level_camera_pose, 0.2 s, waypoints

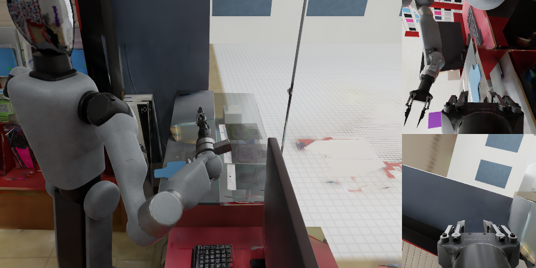R 6 542 1186, -7 -23 97, 28 93 24, 40. L -242 734 1164, 80 27 -54, -22 96 16, 42. Camera 765, 0 48 88, 100 0 0
R501636546493477597528593524040 L439684541580527446478596516042

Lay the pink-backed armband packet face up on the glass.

R501635546493477597528593524041 L440684541580527446478596516041
